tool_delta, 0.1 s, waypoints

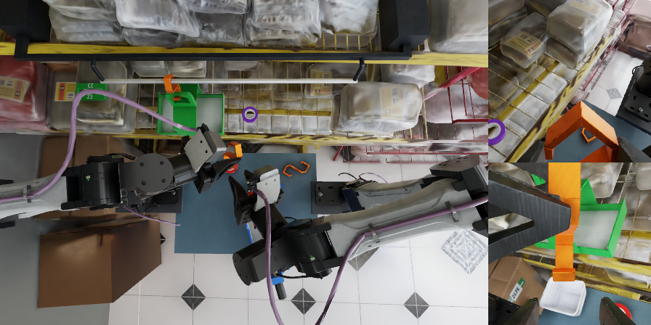R -18 540 32, -52 40 76, 84 39 37, 34. L -38 500 85, 83 43 36, 47 -18 -86, 37. Camera 775, -2 99 13, 100 2 0

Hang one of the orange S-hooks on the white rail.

R504494517501498502499 L499500501500498500463
